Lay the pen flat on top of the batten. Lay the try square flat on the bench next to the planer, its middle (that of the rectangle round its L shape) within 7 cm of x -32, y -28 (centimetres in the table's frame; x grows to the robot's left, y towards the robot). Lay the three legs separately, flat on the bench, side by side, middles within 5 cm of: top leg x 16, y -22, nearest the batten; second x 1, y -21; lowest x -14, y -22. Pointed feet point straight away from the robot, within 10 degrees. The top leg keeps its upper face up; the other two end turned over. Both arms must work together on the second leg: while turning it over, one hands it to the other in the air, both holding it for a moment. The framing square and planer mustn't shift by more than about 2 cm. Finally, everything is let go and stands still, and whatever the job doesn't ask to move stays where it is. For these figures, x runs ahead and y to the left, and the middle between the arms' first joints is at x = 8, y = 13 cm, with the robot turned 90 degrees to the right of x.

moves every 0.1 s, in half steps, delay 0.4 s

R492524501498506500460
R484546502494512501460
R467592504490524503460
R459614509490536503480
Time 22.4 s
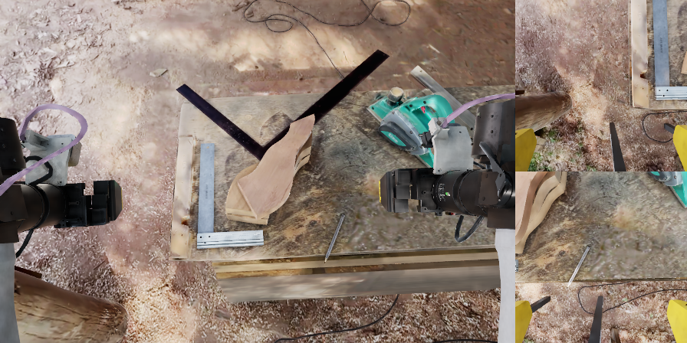C561 R565625311496590544600502506094 L428628307500589545599495511094

R452638513490546503489
R453646521492556501500
R454650529494560501500
R452654533494564501500
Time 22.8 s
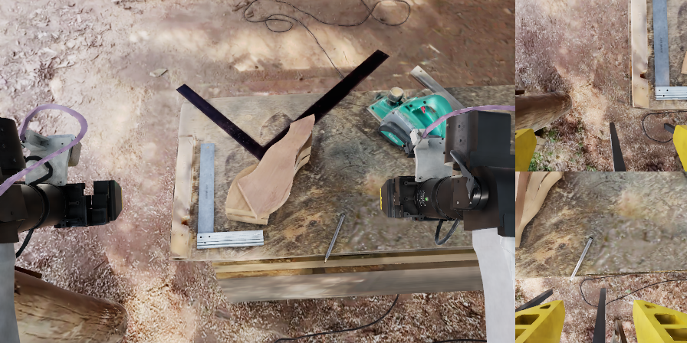C561 R560639310497594534600503501037 L428628307500589545599495511094

R460650536496558502500
R466642532500552502500
R480606530508538501500
R489576527512526501500
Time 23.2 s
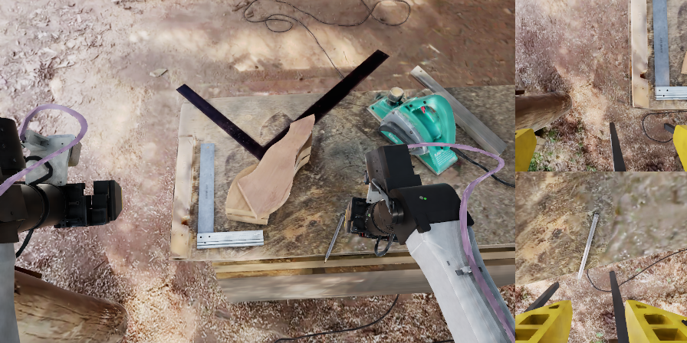C561 R551666310504598521598501479037 L428628307500589545599495511094

R495536524512516499500
R498514520510510499500
R499504512506506499500
R502504504
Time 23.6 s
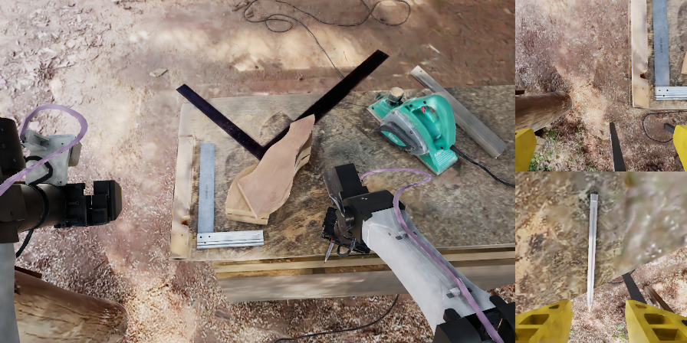C561 R546687311508598516592499462037 L428628307500589545599495511094

R502506498
R502506496
R503506494
R505506494
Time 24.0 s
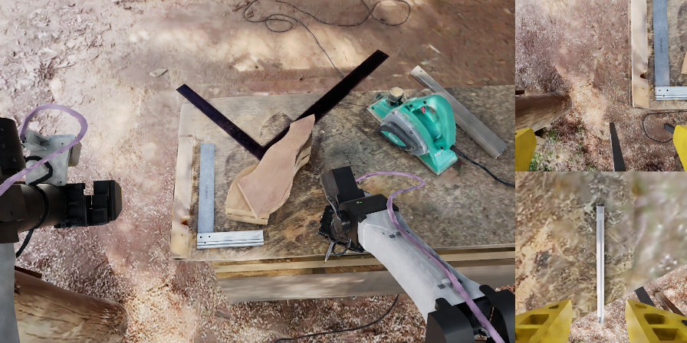C561 R546688314507598520591502459037 L428628307500589545599495511094

R503506494
R505506494
R505506494
R503506494
R503506494
R505506494
R503506494
R503506494
R505506494
R505506494
R503506494
R503506494
R503506494
R505506494
R505506494
R503506494
R503506494
R503506494
R503506494
R507526507
R510542517
R510540519
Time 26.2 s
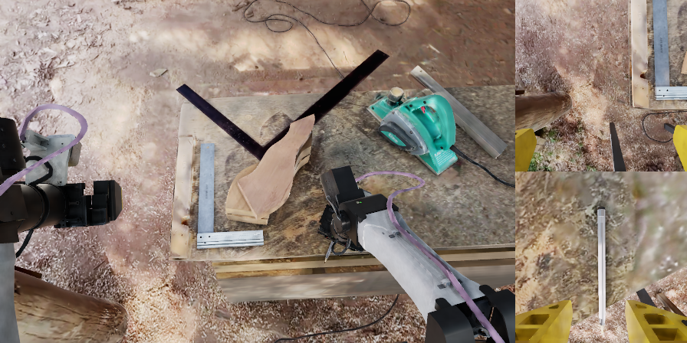C561 R546688314507598521591502458037 L428628307500589545599495511094

R508536515
R507530513
R505532509
R505530507
R505524509
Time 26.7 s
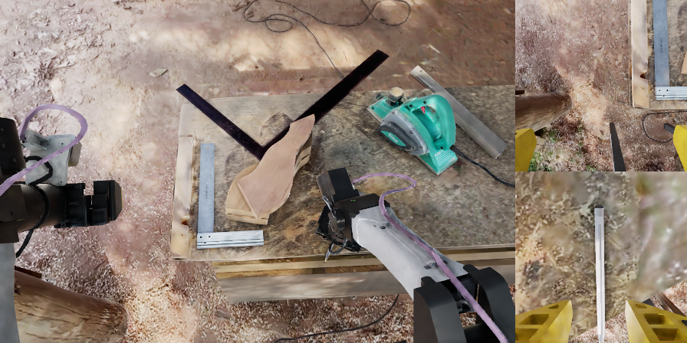C561 R546694316508598518590500457037 L428628307500589545599495511094

R505514509
R505514507
R506514505
R506518503
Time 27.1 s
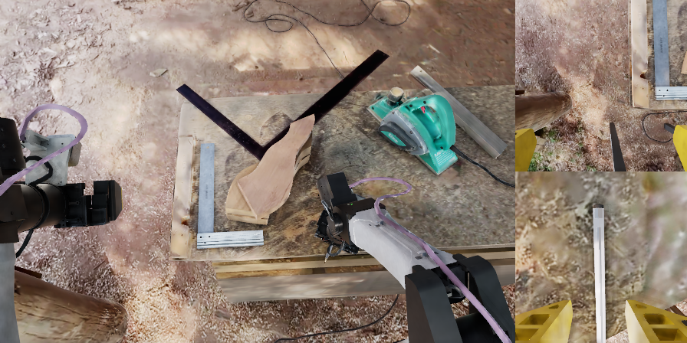C561 R546699316508598519590500457037 L428628307500589545599495511094

R506520503
R506514503
R506510503
R506510501
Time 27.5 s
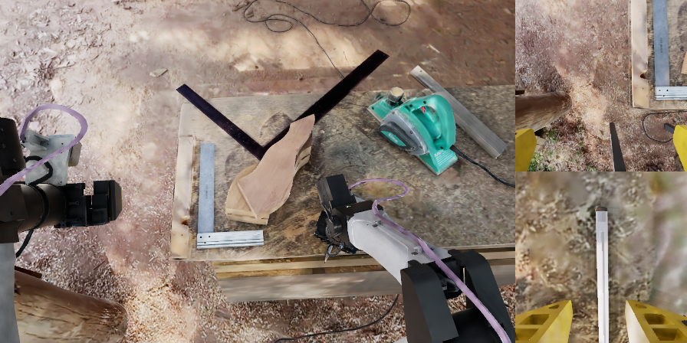C561 R546701317508598520590501457037 L428628307500589545599495511094

R506510501
R506510501
R506510499
R506510499
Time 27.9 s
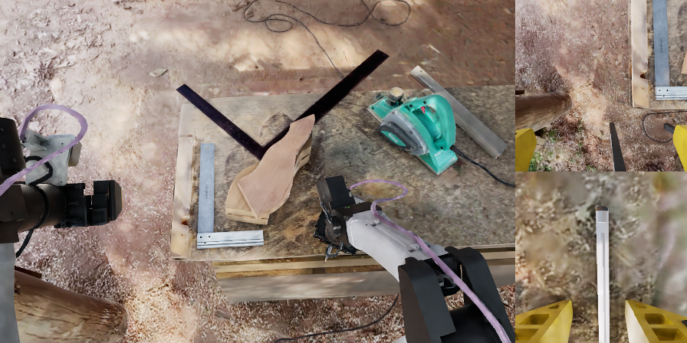C561 R546702317508598520590501457036 L428628307500589545599495511094

R506510499
R506510499
R506510499498498498464
R506510499498498498464
R505510494496498500485
R505510491
R505510491
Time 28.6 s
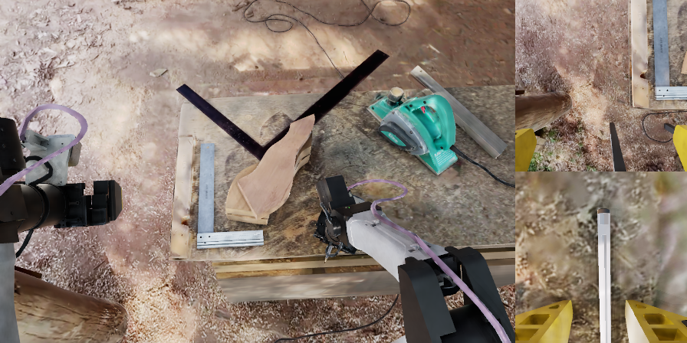C561 R546702318508597521590502457016 L428628307500589545599495511094

R505510491
R505486491 L482500500
R505464491 L464500498
R505416493 L444500498
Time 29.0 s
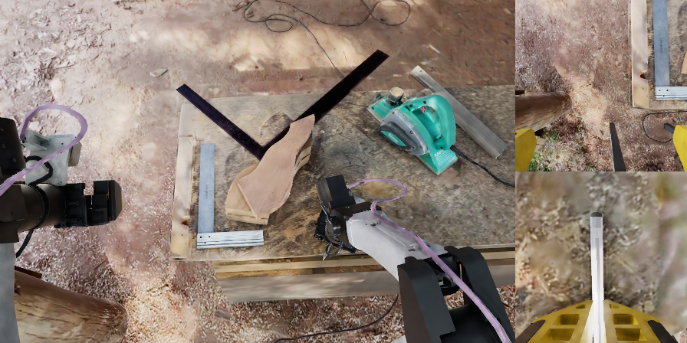C561 R546702318508597522590502457006 L428628307500589545599495511094

R502370496 L436498499
R479326506504496502496 L434492500502508498500
R460312501506494505496 L436490499504510498500
R417346489499486506496 L450492498502512498500
R382382478497482508496 L464494496502512498500
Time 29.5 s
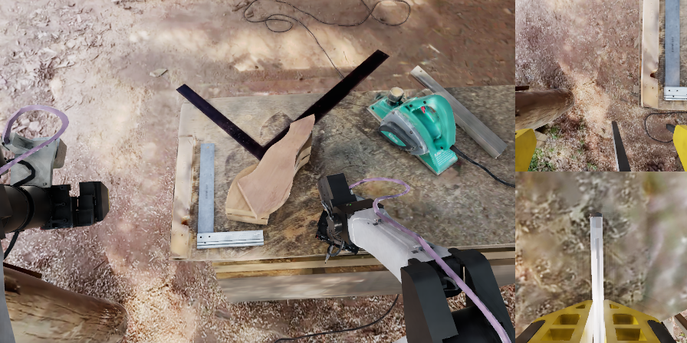C561 R547695317509598518590499457006 L419629306498590544599495515094

R354432477495480509496 L486494498502512498500
R343464486497480512496 L500494498502510496500
R337484496499482512496 L510494499500508496500
R333484503502482516496 L510494499500506496500
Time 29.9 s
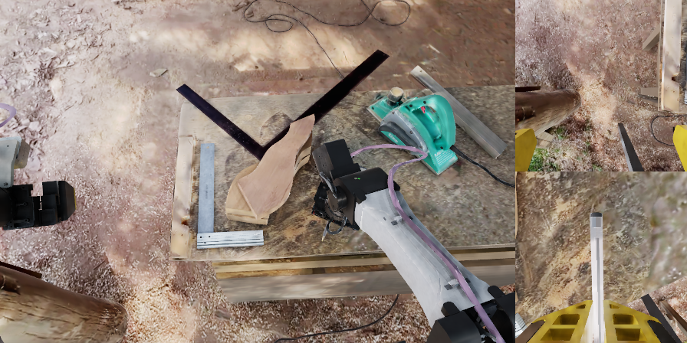C561 R535669322504596527594506466006 L407629306497589545599496515094

R326476510506482519496 L508494499
R323472514510482521496 L508494497
R319472516510480521496 L508494497
R319474516510478521496 L510496497
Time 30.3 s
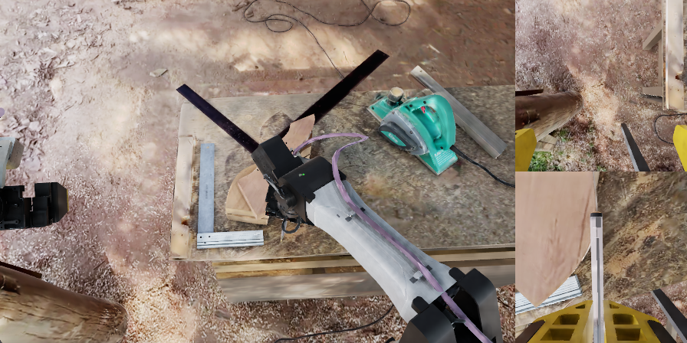C561 R508668321497597525598508480006 L406629306498589545599496512094

R319488516508478521496 L508496497
R323502512506478517496 L508496499
R354550506499480510496 L508496499
R381588501494484501496 L508496497
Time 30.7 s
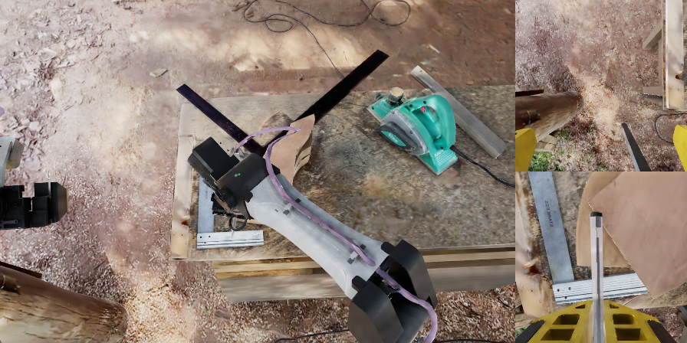C561 R480667323487595528599516494006 L406629306498589545599496512094

R432616496487490492496 L508496497
R458618499487494492496 L510496497
R478586498491496495496 L508496497
R480552500 L508496499
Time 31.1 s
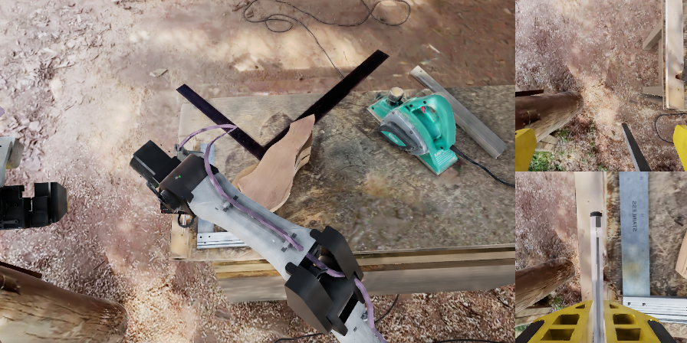C561 R455676325480594527598519505006 L406629306498589545599496512094

R480526502501498506496 L508496499
R482522500501498508496 L508496497
R486514498501498506496 L508496497
R488508497 L508496497
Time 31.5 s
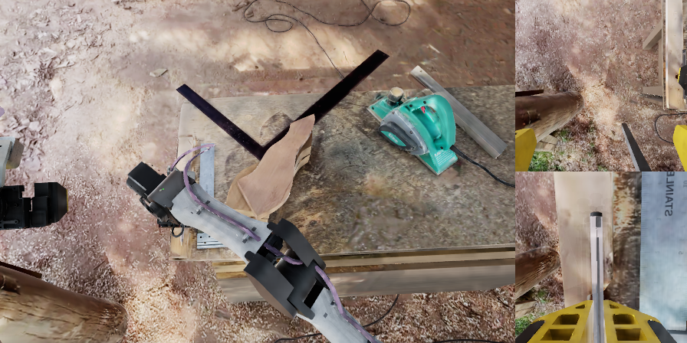C561 R453696325487597520599512506006 L406629306498589545599496512094

R488506497 L508496499
R488506497 L508496499
R489506495 L508496499
R489506495 L506498499
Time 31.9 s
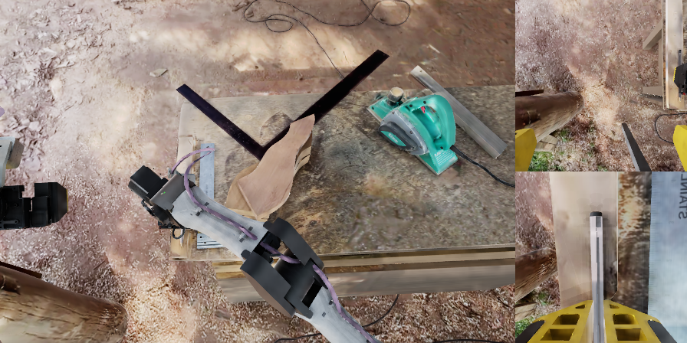C561 R452698326486597521599513506006 L406629306498589545599496512094

R488506497 L506498499
R488506497 L506498499
R489506495 L506498499
R488506497 L506498499
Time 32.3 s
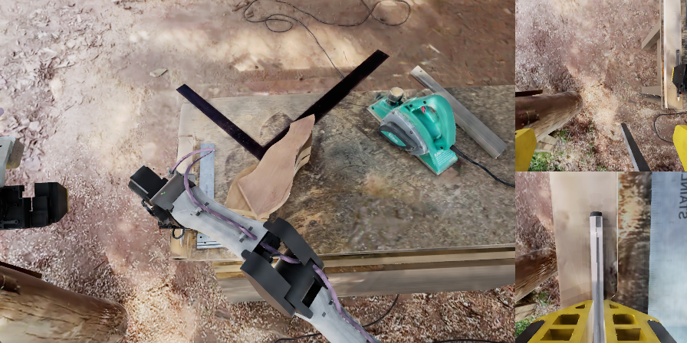C561 R452698326486597521599513506006 L407628306499589545599495511094

R489506495 L506498499
R489506495 L506498499
R488506497 L504498498
R488506497 L502498498
R489506495
R489504495
R488506497
R488506497
R489506495500498504524
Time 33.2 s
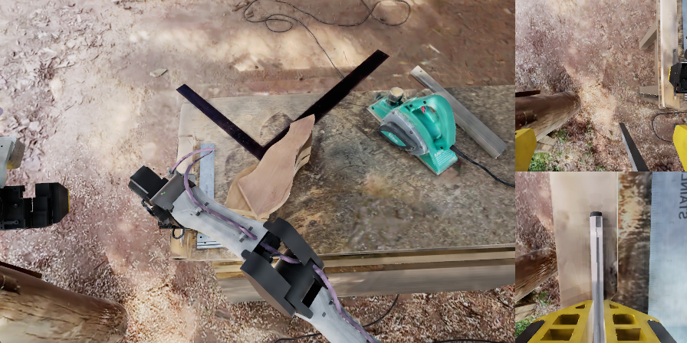C561 R452698326486597521599513506006 L407628306500589545599494510094

R489506495500498504524
R489504495498498504517
R491500495
R491500493
R491500493
R491478493
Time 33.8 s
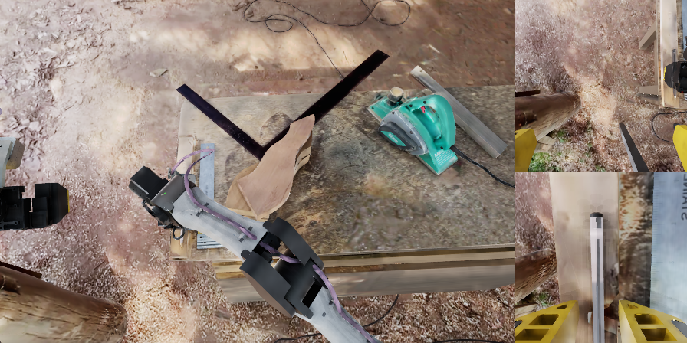C561 R452698326485596522599514506028 L407628305500589545599494511094

R491456493
R497418492498488500500
R501388490496478498500
R520408480493454487500
R538440470490434479500
R557478458487420468500
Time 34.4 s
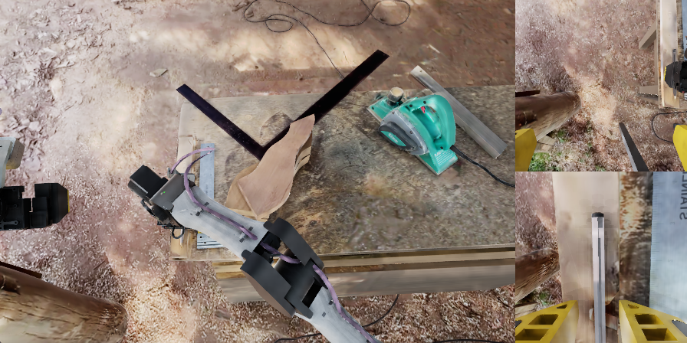C561 R451695326485596522599514506028 L407628305500589545599494511094

R561480461487414468500
R558472464489410473500
R554460466491408475500
R552454464491406477530
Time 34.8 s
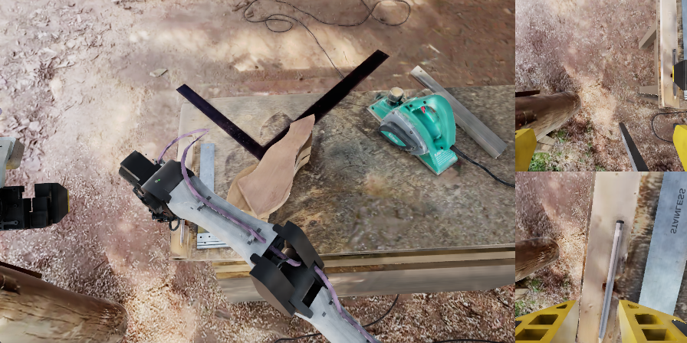C561 R453686324488598516595507531028 L407628305500589545599494511094

R550448465490406479530
R552446466490406479516
R554448468491406477500
R558450468493406477500
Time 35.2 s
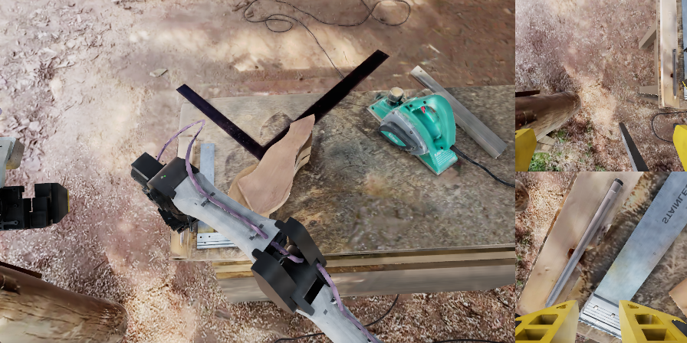C561 R462688321499600507574496567041 L407628305500589545599494511094

R560450469493406475500
R554466472489416475500
R545482477487424474500
R534504482484446478500
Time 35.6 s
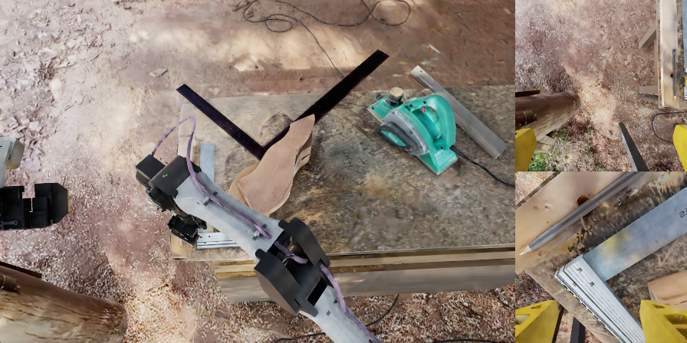C561 R468687317509600503538494592057 L407628305500589545599494511094

R526522481482466478500
R518520482484480482500
R514514483487488486500
R510496487493492493500
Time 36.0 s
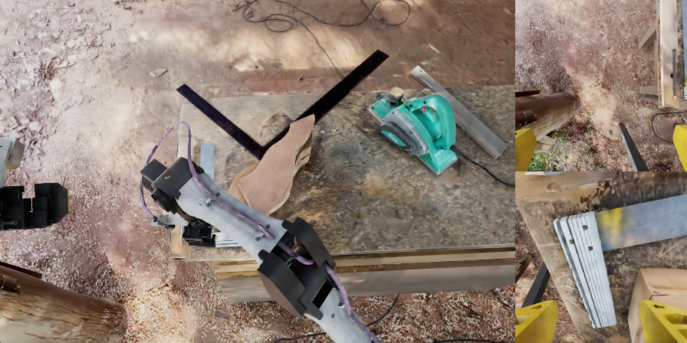C561 R475686316519598504502496600057 L407628305500589545599494511094

R505480489494496497500
R505480489
R503480488
R503482488
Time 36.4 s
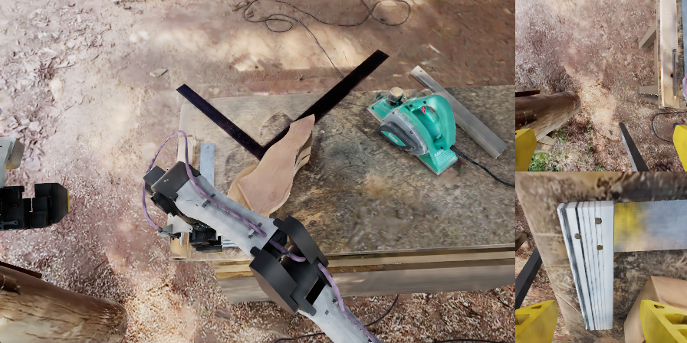C561 R476691315526597501495501600057 L407628305500589545599494511094

R503482488
R505484489
R505484489
R505484489
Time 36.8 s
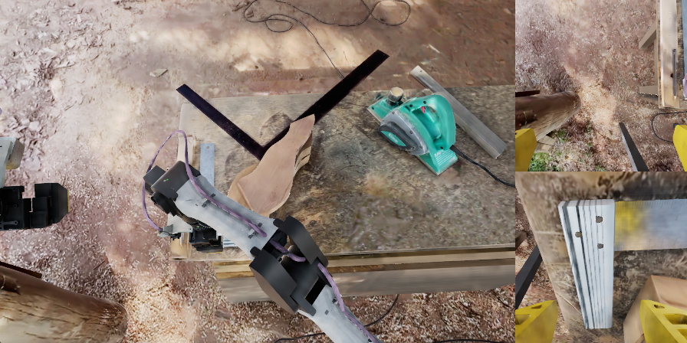C561 R476690315526597501494501600057 L407628305500589545599494511094

R505484489
R505484489
R505484489
R503486488
R501488490
R501488490
R501488492
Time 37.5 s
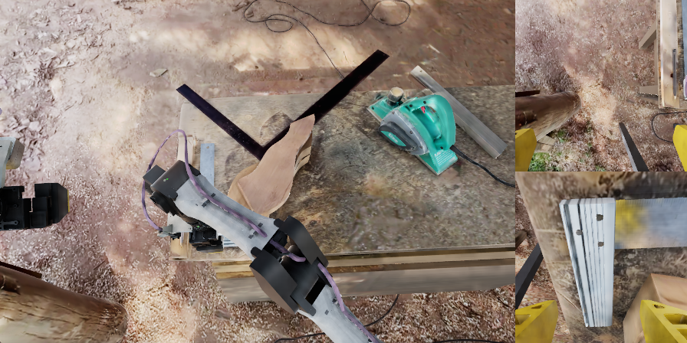C561 R477690315526597500494501600057 L407628305500589545599494511094

R501490492
R501490492
R501490492
R501490490
R501490490
R501492492
R501492494
R499492494
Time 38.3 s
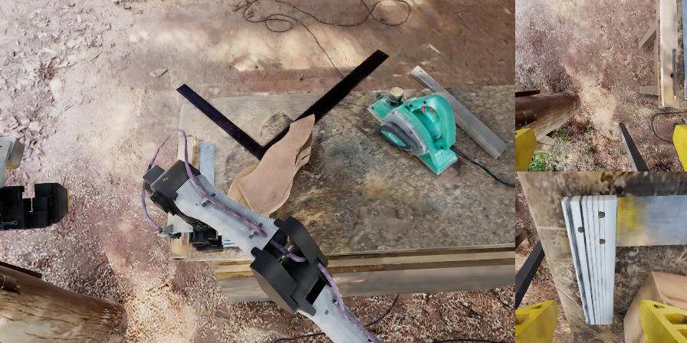C561 R477689315526596500494501600057 L407628305500589545599494511094

R499492494
R501492494
R501494494
R501494494
R499516492
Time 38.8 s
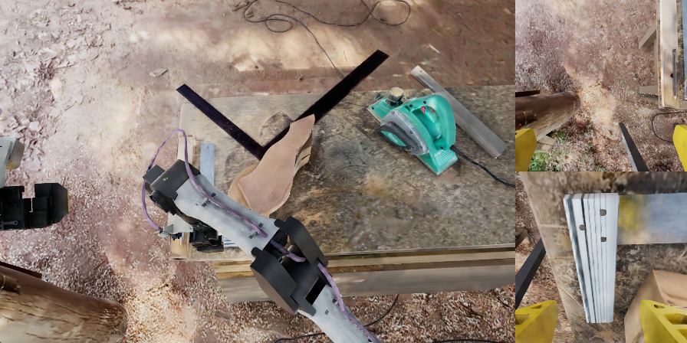C561 R477689315526596500494502600057 L407628305500589545599494511094

R499534492
R499542492
R495544493
R490538497
R493538495
R495536493
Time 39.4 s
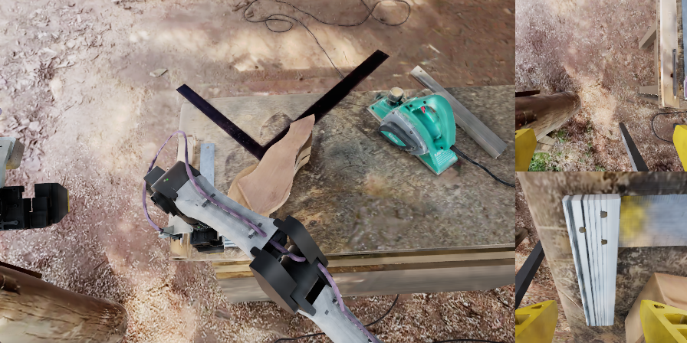C561 R478692314528596499494503600057 L407628305500589545599494511094

R495534493
R495530493
R495528491
R497528492
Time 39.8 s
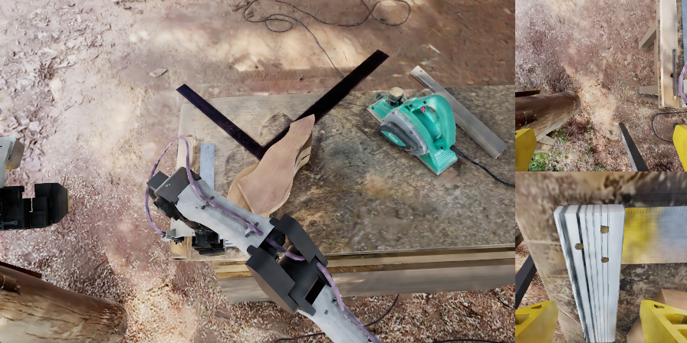C561 R477696314527596500494502600057 L407628305500589545599494511094

R497526490
R499522490
R499518490
R499514490
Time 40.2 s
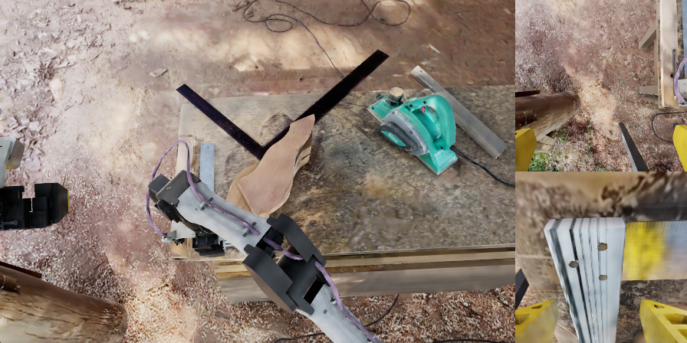C561 R477699315526596500494501600057 L407628305500589545599494511094

R499512490
R499512490
R499510490
R499506494
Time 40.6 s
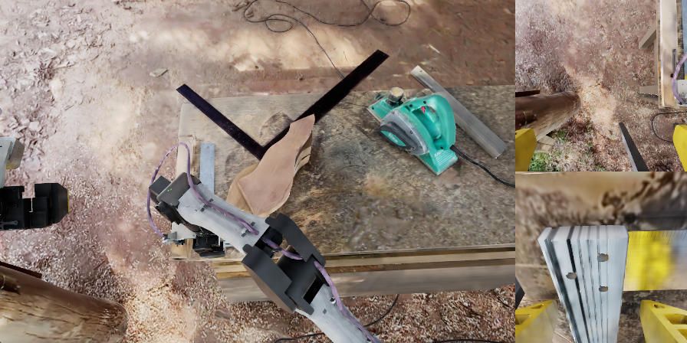C561 R477701315526597500494501600057 L407628305500589545599494511094

R499504494
R499504494
R499504494
R499504494
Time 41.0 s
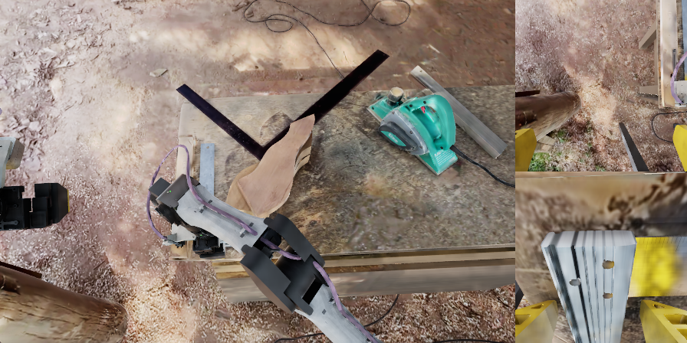C561 R477702314527596500493502600057 L407628305500589545599494511094

R499504494
R499504494
R500504496
R500504496
R498504496
R498504496
R498504496
R498504496
R498504496
R498504496
R498504496
R500504496
R500504496
R500504496
R500504496498500500460
R500504496498500500460
R500504496500500500461
R500504498500500500465
R500504498500500500465
R500504498500500500465
R501482490
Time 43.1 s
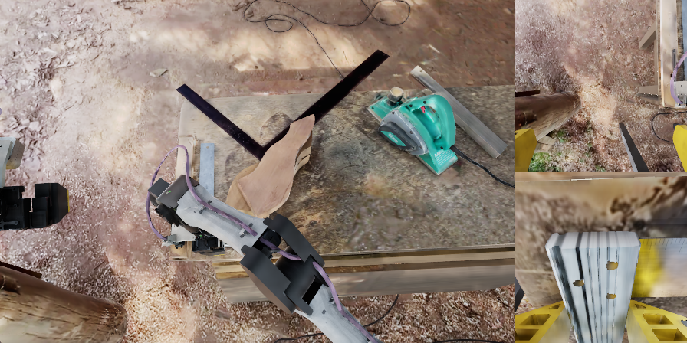C561 R476702314527596500493502600036 L407628305500589545599494511094

R502460482
R503424458
R505388434500498502490
R507336438508498515490
R509290459521500529490
R529268495532504538490
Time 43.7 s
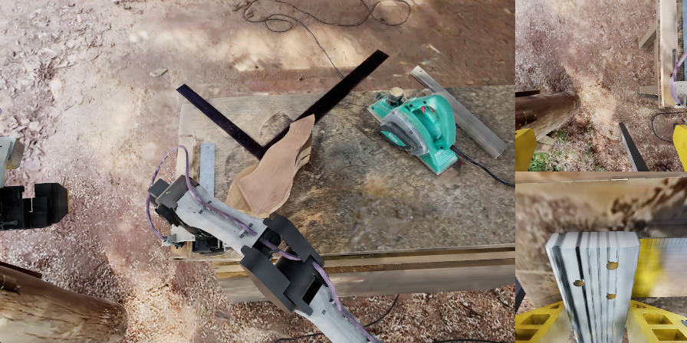C561 R476702312527596500494502600036 L407628305500589545599494511094

R551272514536506540490
R610340525523508525490
R658402530513506508490
R687450535506504497490
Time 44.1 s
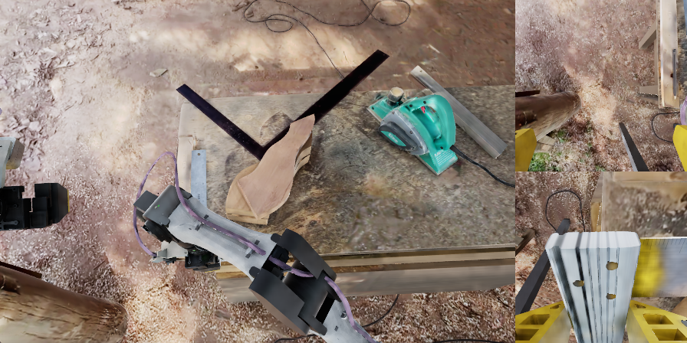C561 R475682301519598503490499599036 L407628305500589545599494511094

R683464537506498497490
R673460536508494499490
R667454537512490501490
R669456537512488499490
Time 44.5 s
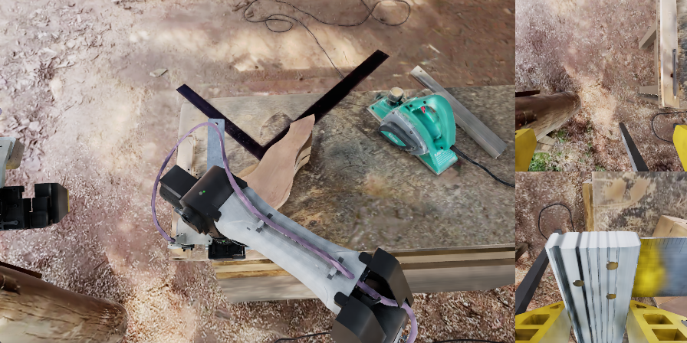C561 R496666303513599505496496600036 L407628305500589545599494511094

R673460534510486497490
R677464532511486493490
R680466531511484491490
R680466529509482489490
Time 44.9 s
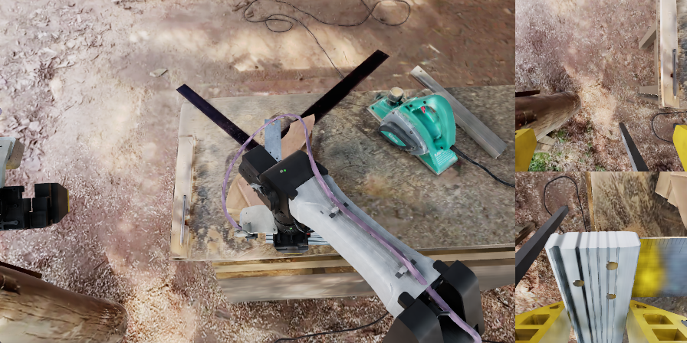C561 R525665306516599499500501600036 L407628305500589545599494511094

R680466527510482487490
R678484528510480485490
R676502528508480485490
R647552531508480485490
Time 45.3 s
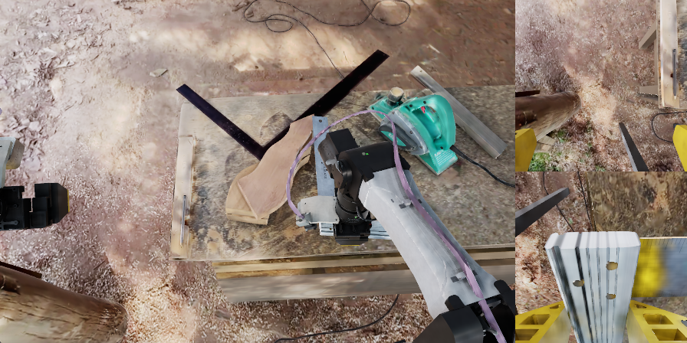C561 R553665310517598495502504600036 L407628305500589545599494511094

R621596532506482485490
R579620533508484487490
R554618542514486487490
R541584549521490488490
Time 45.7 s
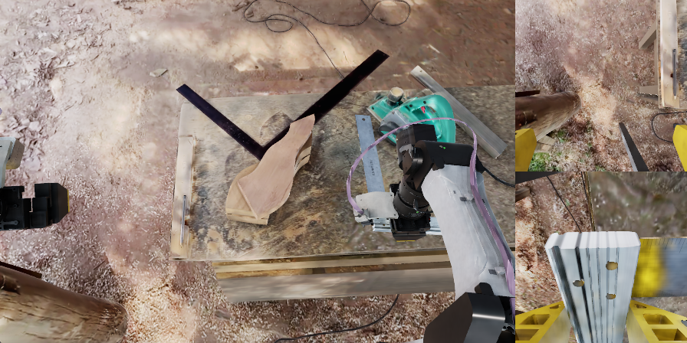C561 R580668312519598494501505600036 L407628305500589545599494511094

R537556550524494487490
R533530546524496487490
R532518538519498488490
R527514525515498490490
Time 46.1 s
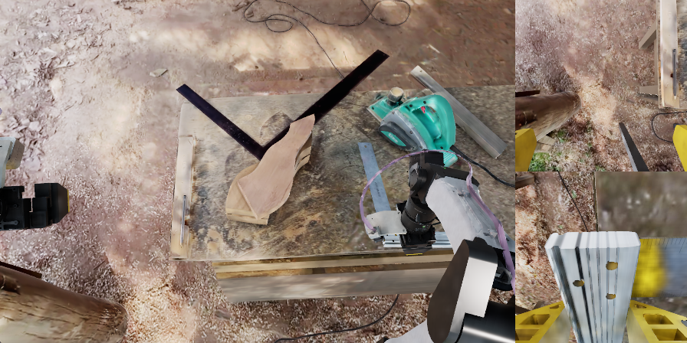C561 R586693311520597489495512599036 L407628305500589545599494511094

R526514519511500491490
R523506511507500491490
R521500508505500493490
R518494504505500494519
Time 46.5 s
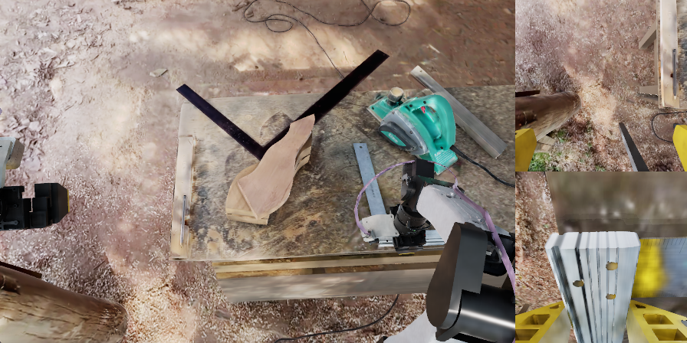C561 R587700316522598496494505600036 L407628305500589545599494511094

R516492502502500496519
R516492502502500496517
R516492504
R515492506
